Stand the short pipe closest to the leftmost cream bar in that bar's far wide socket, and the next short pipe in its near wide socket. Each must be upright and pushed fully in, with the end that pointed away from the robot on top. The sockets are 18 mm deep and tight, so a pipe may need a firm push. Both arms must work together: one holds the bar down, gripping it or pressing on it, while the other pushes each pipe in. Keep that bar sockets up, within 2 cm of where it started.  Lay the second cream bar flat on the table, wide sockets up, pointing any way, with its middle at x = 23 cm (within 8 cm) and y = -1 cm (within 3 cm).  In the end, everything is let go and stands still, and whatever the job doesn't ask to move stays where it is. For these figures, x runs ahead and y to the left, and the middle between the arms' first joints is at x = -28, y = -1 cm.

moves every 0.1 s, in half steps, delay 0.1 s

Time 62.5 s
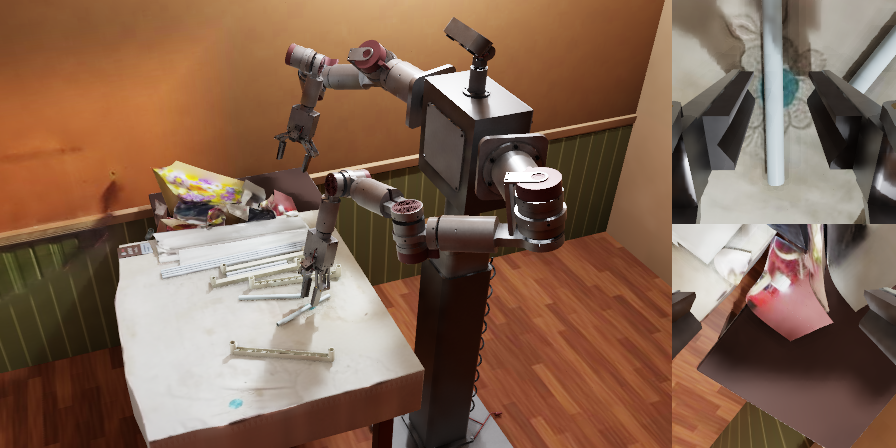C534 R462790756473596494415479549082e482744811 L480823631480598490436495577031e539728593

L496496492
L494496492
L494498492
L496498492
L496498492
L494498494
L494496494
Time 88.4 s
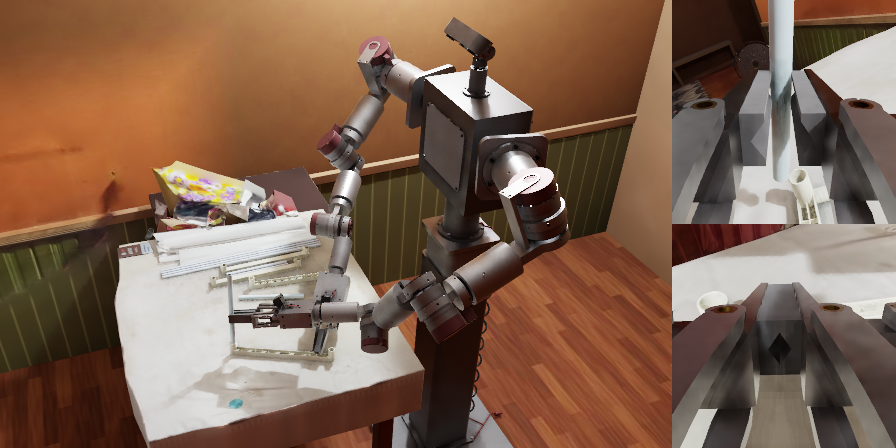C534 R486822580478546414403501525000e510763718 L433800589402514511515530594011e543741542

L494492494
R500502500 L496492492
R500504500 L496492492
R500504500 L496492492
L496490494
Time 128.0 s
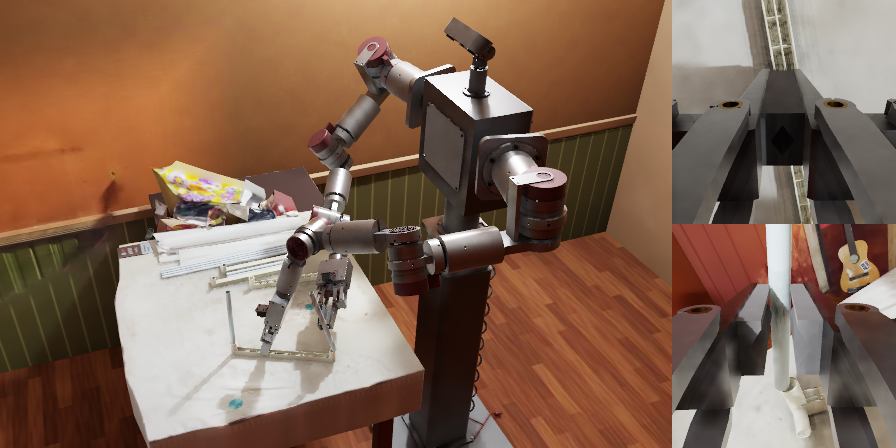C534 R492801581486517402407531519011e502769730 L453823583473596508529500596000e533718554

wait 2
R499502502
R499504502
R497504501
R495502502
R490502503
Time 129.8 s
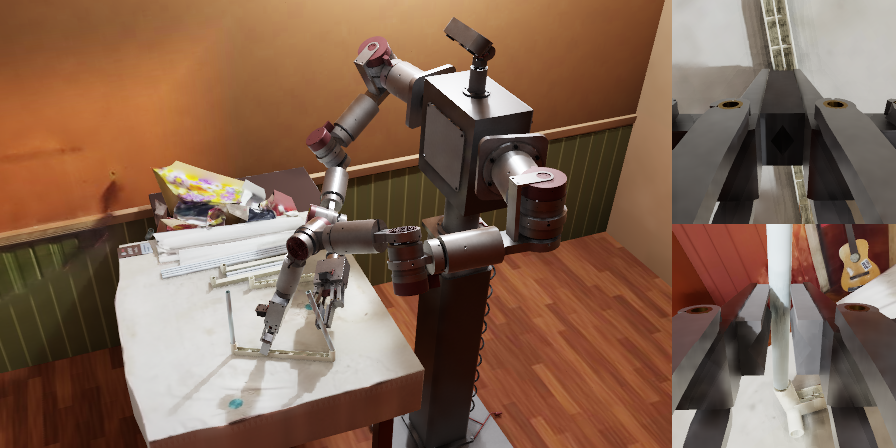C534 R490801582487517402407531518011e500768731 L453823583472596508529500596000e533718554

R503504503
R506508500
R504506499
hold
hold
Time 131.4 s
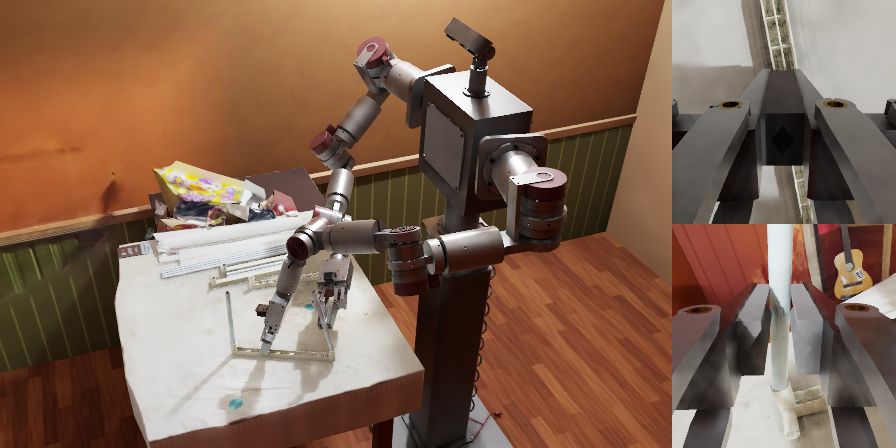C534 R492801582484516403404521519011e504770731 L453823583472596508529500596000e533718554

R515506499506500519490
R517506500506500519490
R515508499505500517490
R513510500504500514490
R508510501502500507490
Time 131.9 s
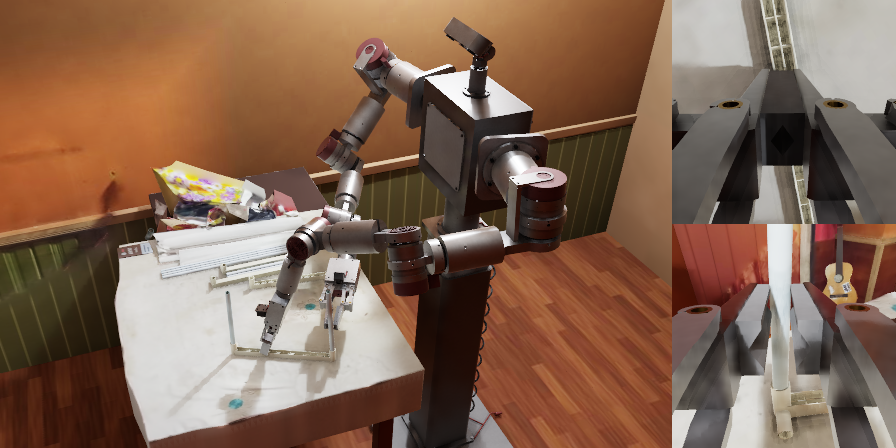C534 R495801581481517403402502519011e511773731 L453823583472596508529500596000e533718554

R503510503
R501508503
R501508503
R499506502
R499504502
R499506502
R499506502
R499504502
R500504500
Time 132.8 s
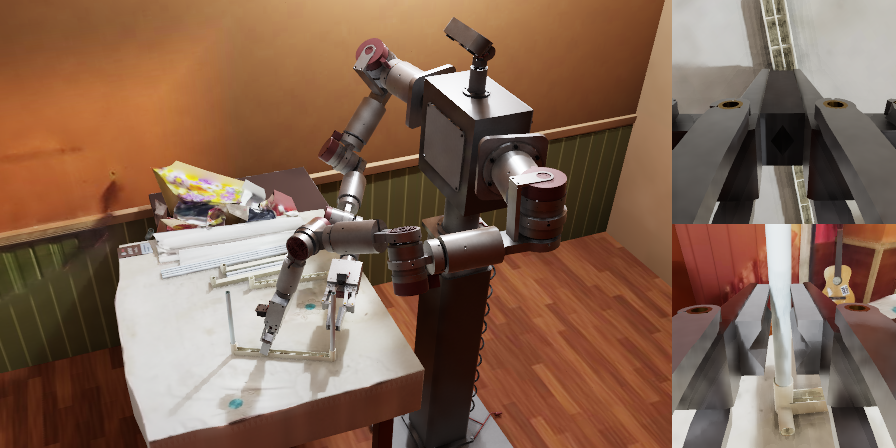C534 R496802581481517403402500519011e512773731 L453823583472596508529500596000e533718554

R499508502
R499510502
R499512502
R499514502
R499516504
R499516504
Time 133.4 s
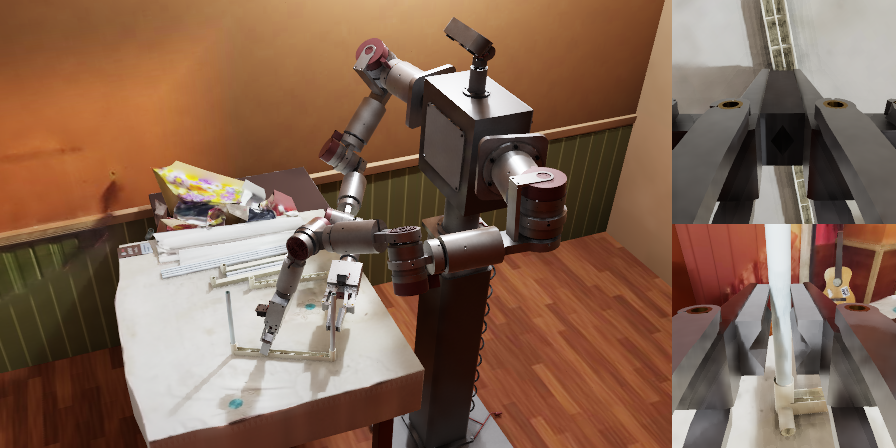C534 R496803581481516403402500519011e513773730 L453823583472596508529500596000e533718554

R499518504 L502500501
R499520504
R501520504
R501522504
R498524506
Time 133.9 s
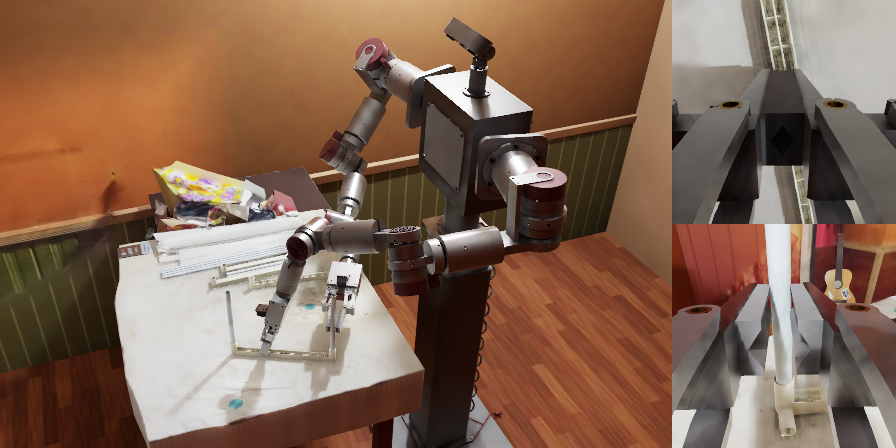C534 R496803581482515403402500519011e513773730 L453823583472596508529500596000e533718554

R500500500500500500490 L500502500
R500500500
R499510502
R499508502
R499508502
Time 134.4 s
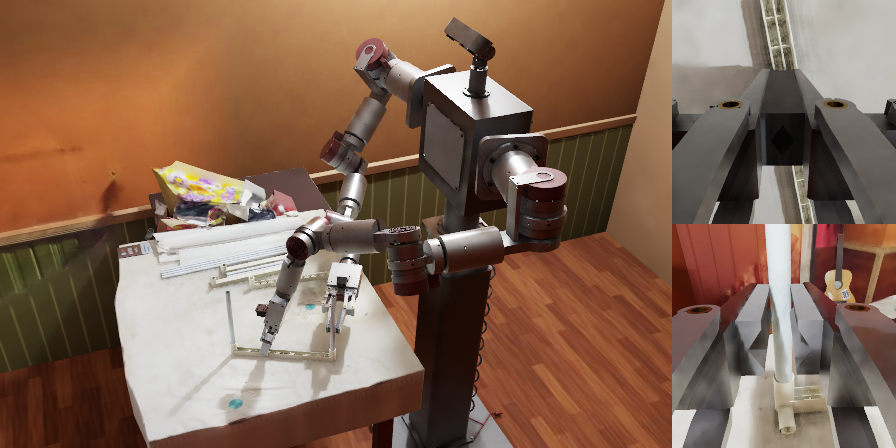C534 R496804581482514403402500519011e513773729 L453823583473596508529500596000e533718554

R499508504
R499506502
R497508501
R497510503
R497512503 L502502501
R497512503
R497512503
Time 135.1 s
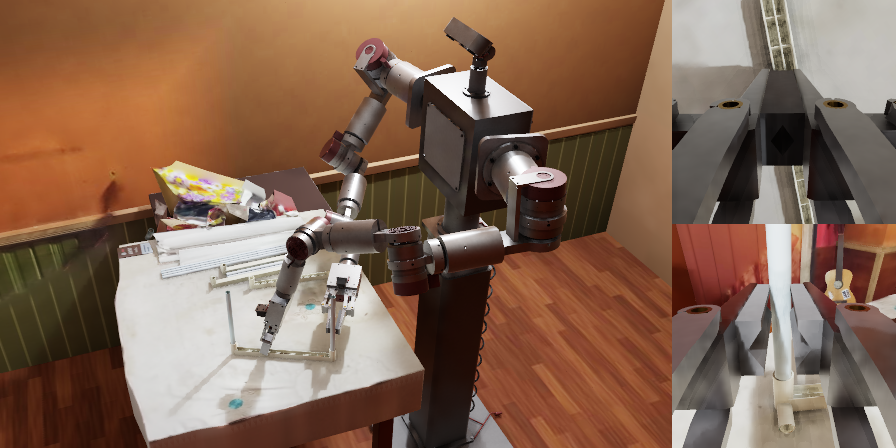C534 R496804581482514403402500518011e513773729 L453823583473596508529500596000e533718554

R497514503
R499514504
R499516504
R497516503
R497516503
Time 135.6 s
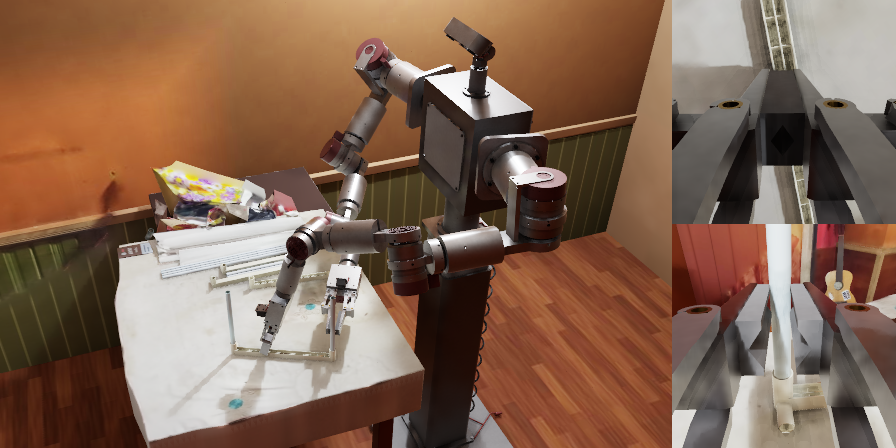C534 R496805581482514403402500518011e513773729 L453823583473596508529500596000e533718554

R499518504 L503500499
R498518506
R498518506
R498518506
R498516506
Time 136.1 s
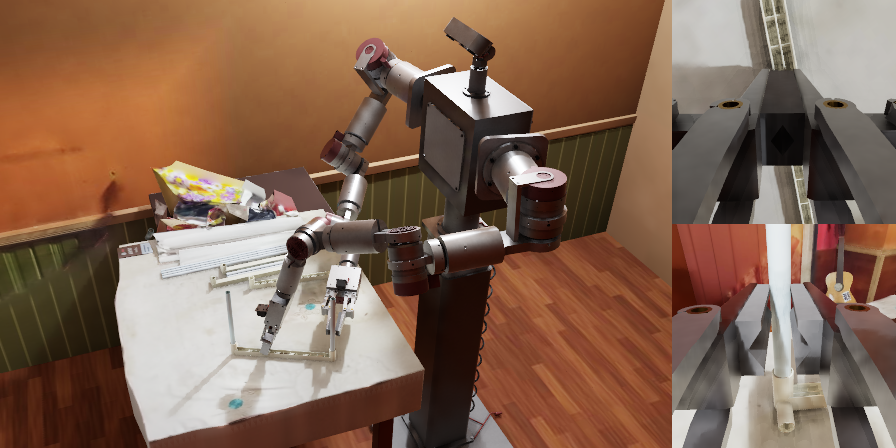C534 R496805581482513402402500518011e514773728 L453823583473596508529500596000e533718554

R498516506 L502502501
R498516506
R496516505
R497516503
R499516504
R500500500500500500490
hold
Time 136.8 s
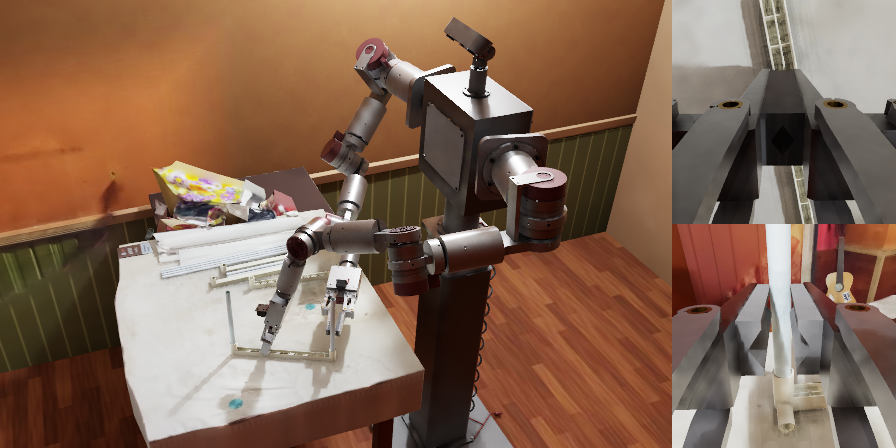C534 R496806581482513402402500518011e514772728 L453823583473596508529500596000e533718554

R499508502 L500502500
R499508502
R499508504
R497508503
R499508504
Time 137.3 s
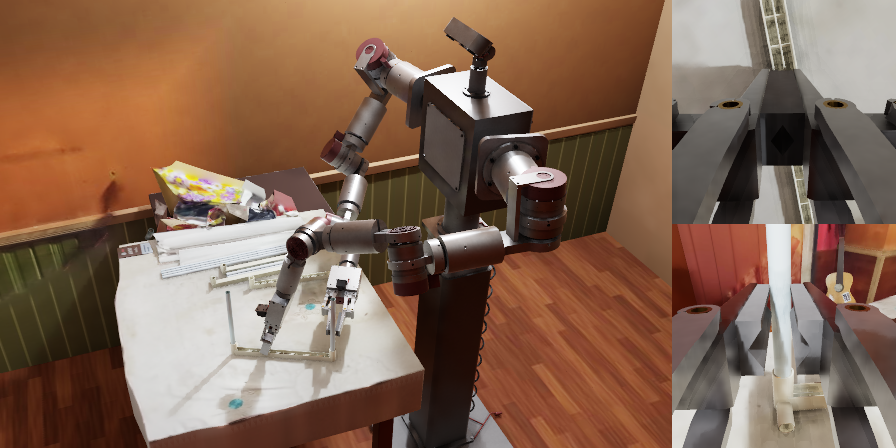C534 R496806581482513402402500518011e514772728 L453823583473596508529500596000e533718554

R499510504
R497512503
R497512503
R497514503
R496516505
R498516506
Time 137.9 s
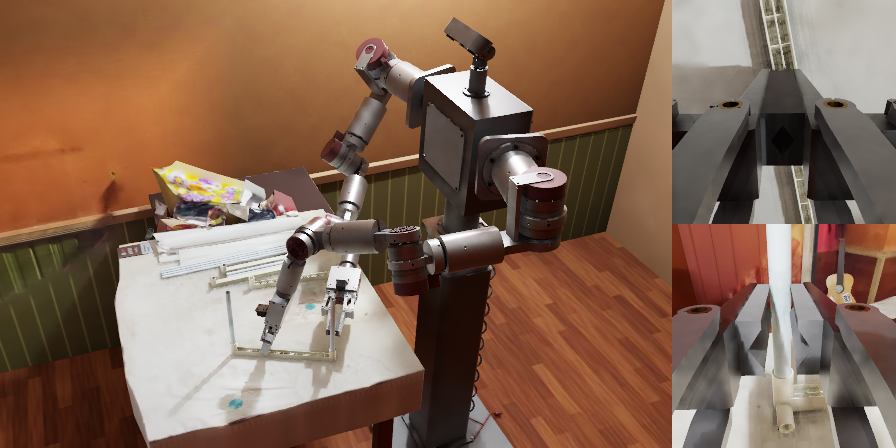C534 R496806581482512402402500518011e514772728 L453823583473596508529500596000e533718554

R498516506
R498518506
R498520506
R498520506
R498518506
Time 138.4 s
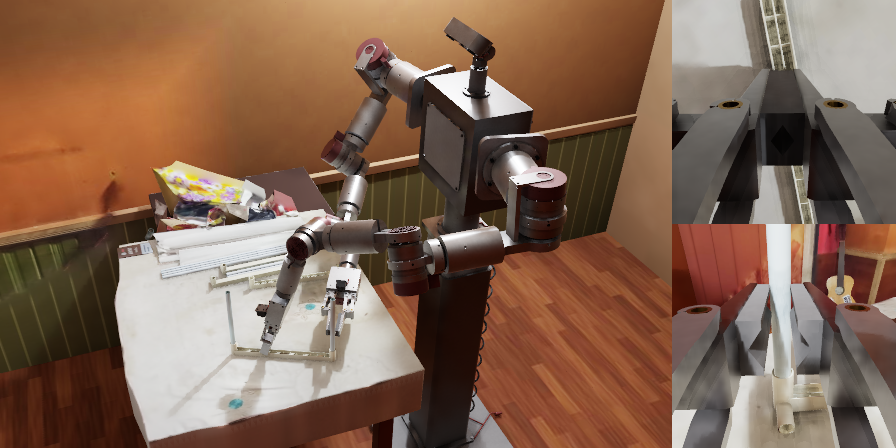C534 R496806581482511402402500518011e514772728 L453823583473596508529500596000e533718554

R498516506
R498516506
R496516505
R496516505
R499516504
R498516506
R498516506
R496516505 L502500501
R494504500503502499538
R489494496503502499538
R491494497503500499529
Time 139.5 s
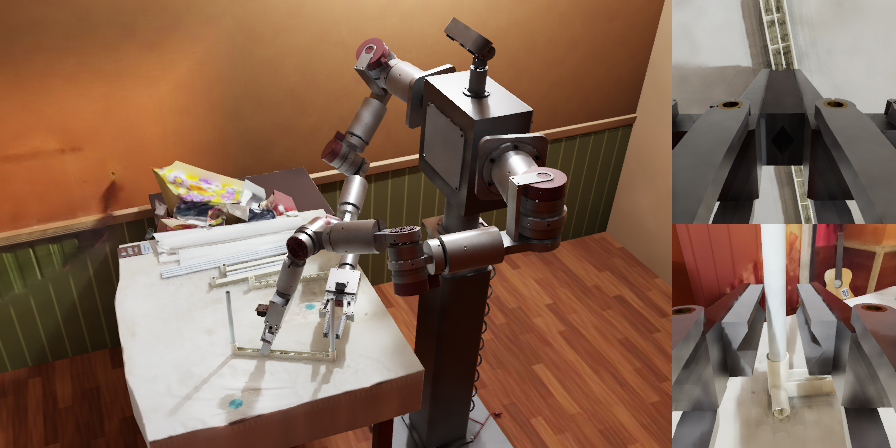C534 R495809581481515403402500519028e514772728 L453823583473596508529500596000e533718554

R497492497500500500511
hold
hold
hold
hold
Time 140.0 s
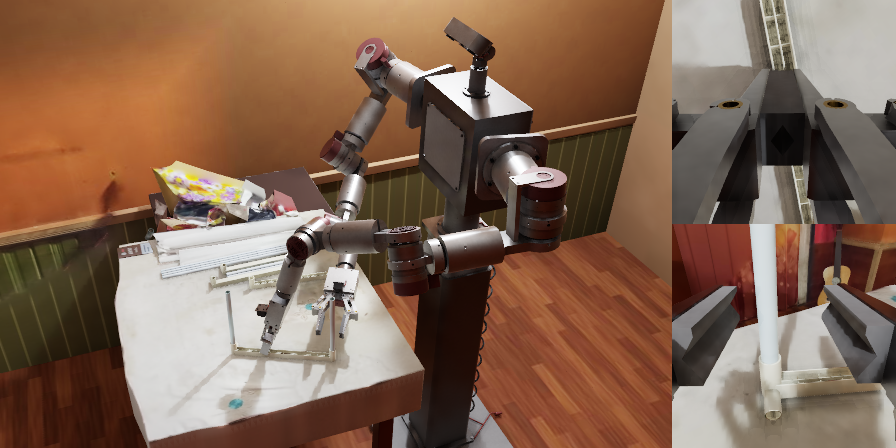C534 R494808581481515403402499519048e513772728 L453823583473596508529500596000e533718554

hold
R501498504
R503496510
R503496522
R504496531
R502498541
R505496546
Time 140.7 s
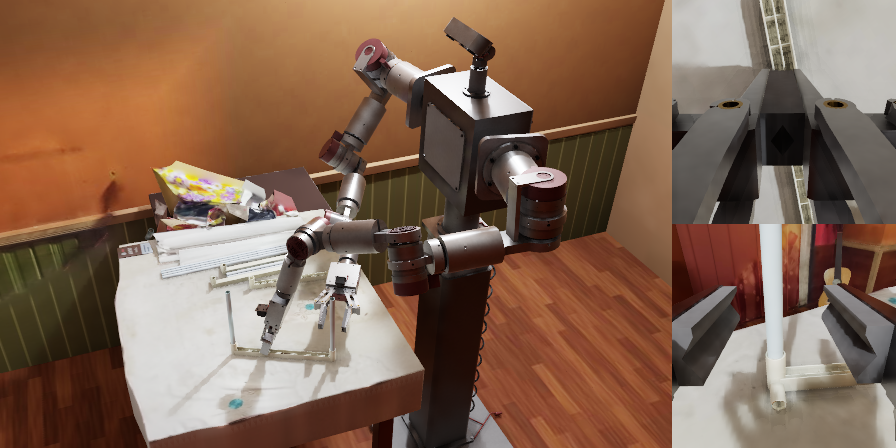C534 R496806585482515403402500519048e513775734 L453823583473596508529500596000e533718554

R498498554506506496500
R494500559510512491500
R485504567516522480495
R478508573522528474495
R476510581526534469494 L502500501
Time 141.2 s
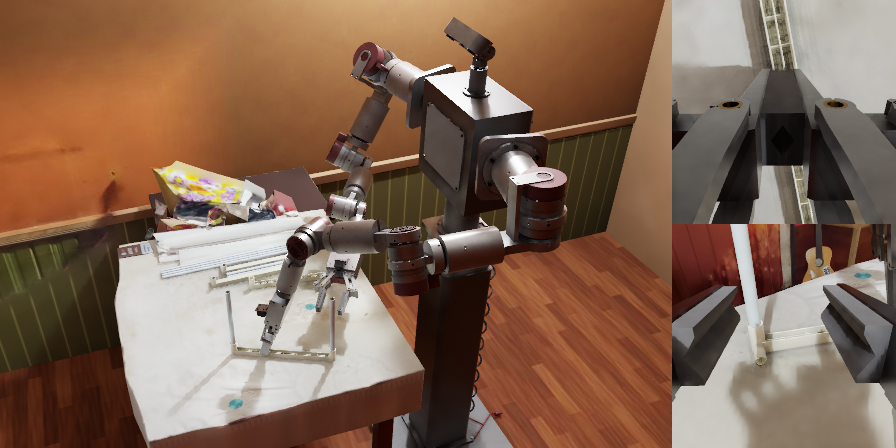C534 R493805600472525407405506530045e521782746 L453823583473596508529500596000e533718554

R475508582528538468500 L500496500
R478508581529538466495 L500482500
R478504579529538466500e537480449 L500470500
R477500577529538466495e502476439 L496458488
R469494574529536472500 L496450475
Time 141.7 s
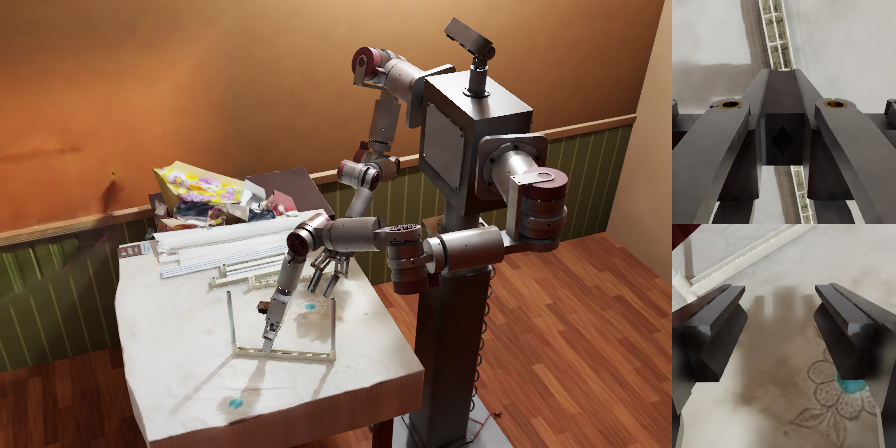C534 R485808622457559432426519564038e539780740 L454820583474596508529500596000e533716552

R472492573528538470495 L491450452501500504500
R476494572528538470500e450458425 L489456437
R475492572528536470495e418456433 L491462418499498504500
R465490575529536472500 L490466414
R464496570526534475500 L490468409499498504500
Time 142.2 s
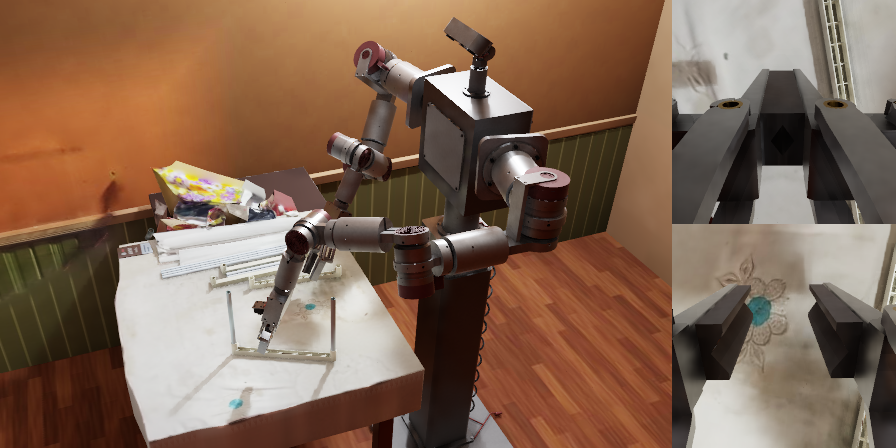C534 R479809643461586467458515590032e530771723 L452810569472596507530501595000e536711542

R470506566521528478500e426464474 L489470411
R474524556514520484500e431488503 L490472420501498504500
R467536552512512491500 L492476432
R477544534506506496500 L494484451
R484546520 L496490469
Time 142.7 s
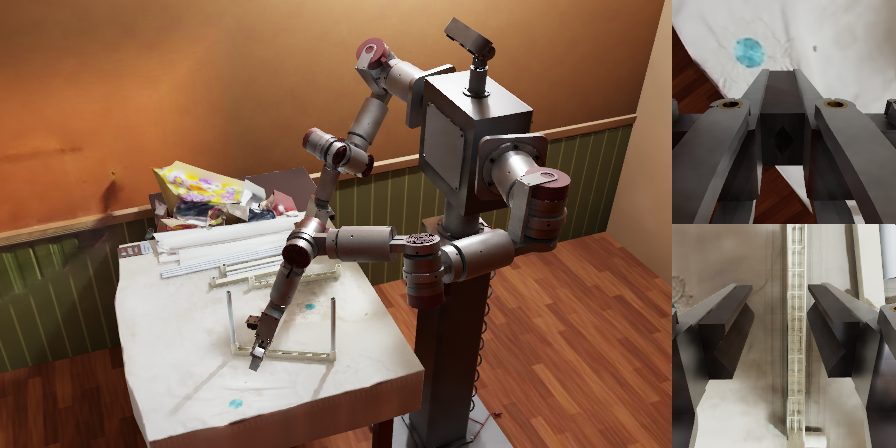C534 R472815658470595487478506597031e517765719 L450803548469595507529503596000e540709534

R490534509e474514527 L498494487
R494522504e465506520 L499498496
R490506503
R496502501
hold
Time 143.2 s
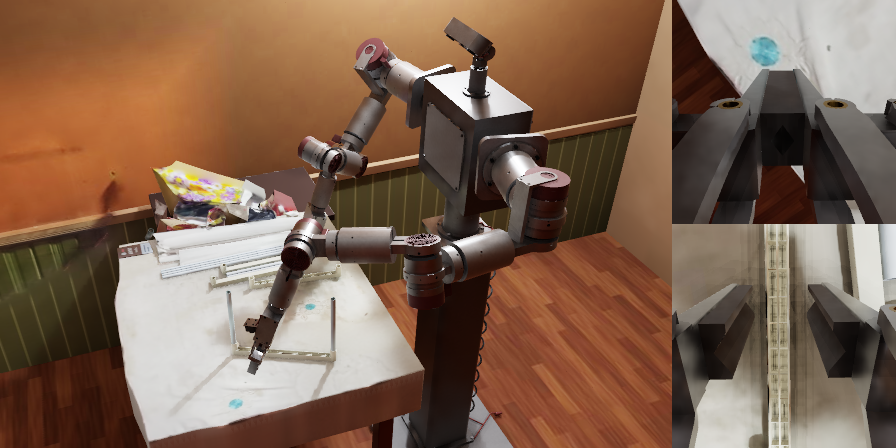C534 R470821660471595488479506598031e513768724 L450802546469595507529503596000e540709533

hold
R500504500
R499510497
R499514497
R498514499e480500510
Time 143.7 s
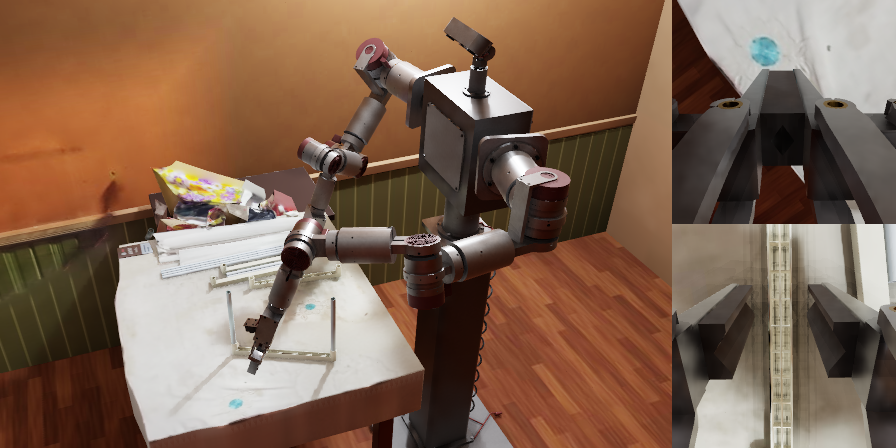C534 R470822659471595488479506597031e513768724 L450802546469595507529503596000e540709533

R496514499e475500510
R489512500
R494508500
hold
hold
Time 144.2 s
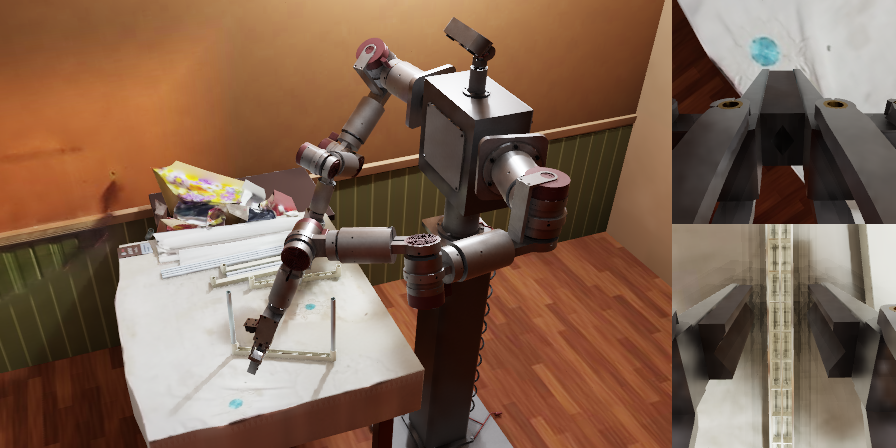C534 R469825659471595488479506597031e510768726 L450802546469595507529503596000e540709533

hold
R500498500500500500470
R500500500500500500470
R500500500500500500482
R500500500500500500487
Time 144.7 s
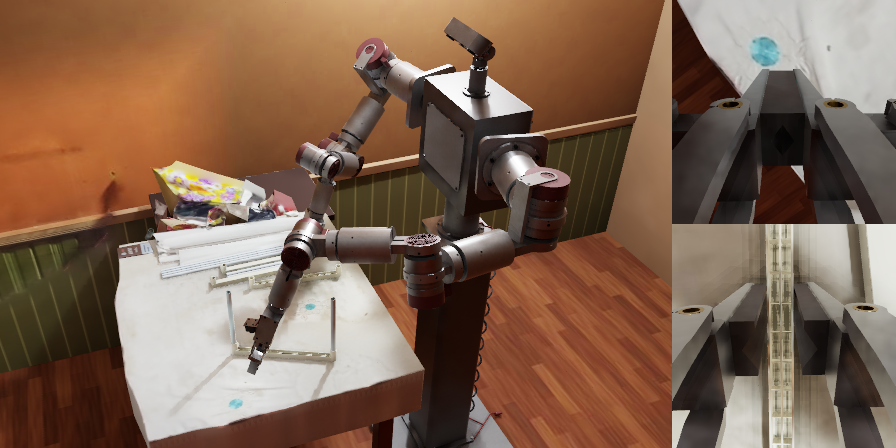C534 R469825659471595488479506597015e510768725 L450802546469595507529503596000e540709533

R500500500500500500487
R500500500500500500486
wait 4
R500490500
R501480498
R498472476500492500490
R495468456500484500490
R491476418498474499490e469452461
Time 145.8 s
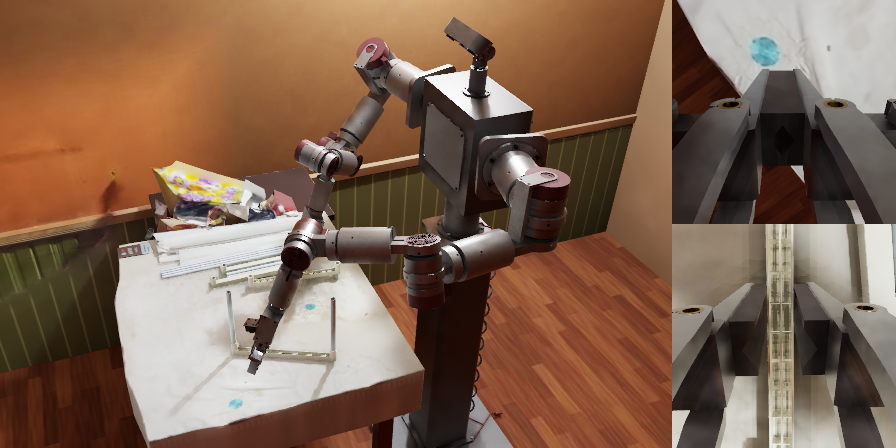C534 R469822657471595487475505597015e509765723 L450802546469595507529503596000e540709533

R488486392498464499490e469436451
R486492391499464502490
R489498394499468502490
R494508428497478501490
R496514458497488501490
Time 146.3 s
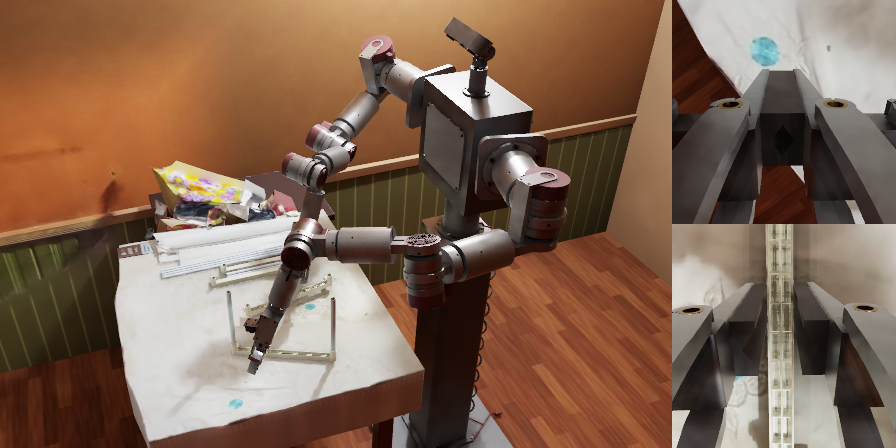C534 R466821632476595479448505585015e504751711 L450802546469595507529503596000e540709533

R499522485
R500518494
R500514500
R502508501
hold
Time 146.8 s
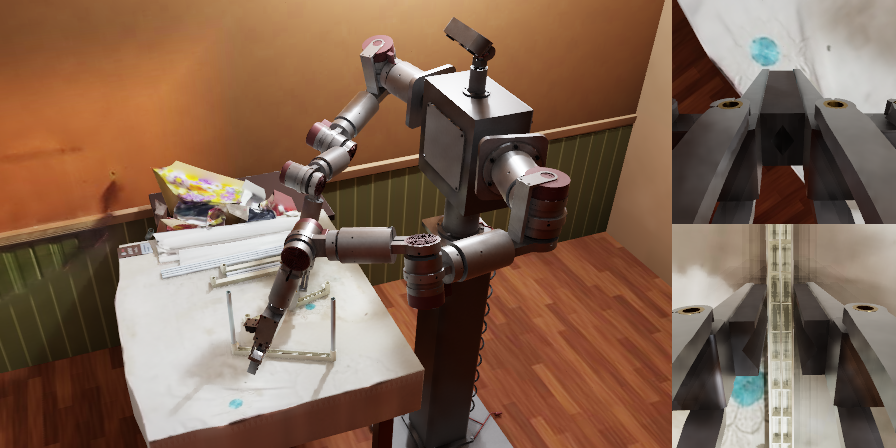C534 R466825629477595478445506583015e504748709 L450802546469595507529503596000e540709533

hold
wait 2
R500500500500500500521
R500500500500500500521
R500500500500500500517
hold
